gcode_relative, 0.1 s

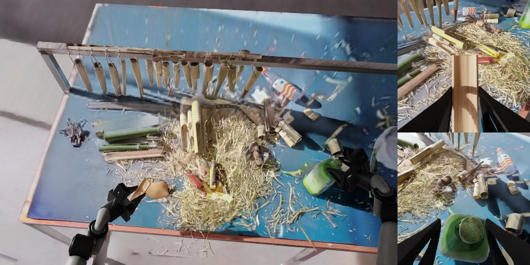R 490 -440 206, 66 56 -50, 65 -76 0, 61. L 404 225 164, 68 -64 -37, -70 -71 -5, 33. Camera 42 20 1220, 49 0 -87, 1 -100 0

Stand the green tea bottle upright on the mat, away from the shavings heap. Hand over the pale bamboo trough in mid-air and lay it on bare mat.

T1 G91 G1 X-1.1 Y-1.2 Z1.5 A0.1 B0.2 C-0.1 S62.0
T2 G91 G1 X-0.1 Y-11.4 Z3.1 A-0.4 B-1.7 C-2.2 S0.0
